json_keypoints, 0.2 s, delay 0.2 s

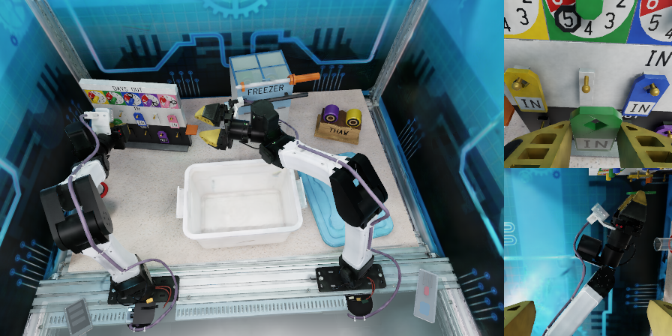R 367 111 300, 22 98 0, 0 0 -100, 73. L 481 403 178, 93 -14 -34, -13 -99 4, 29. Camera -183 2 945, 53 -3 -85, -5 -100 0
{"right": {"points": [340.8, -6.1, 300.0, 366.7, 111.2, 346.2, 366.6, 111.0, 253.2]}, "left": {"points": [369.4, 420.2, 219.3, 477.6, 378.9, 179.5, 484.2, 427.8, 177.3]}}

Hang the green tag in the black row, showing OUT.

{"right": {"points": [340.6, -6.1, 299.9, 366.5, 111.2, 346.6, 366.4, 111.0, 252.7]}, "left": {"points": [351.6, 395.0, 241.1, 456.5, 342.3, 207.8, 462.7, 383.2, 191.8]}}
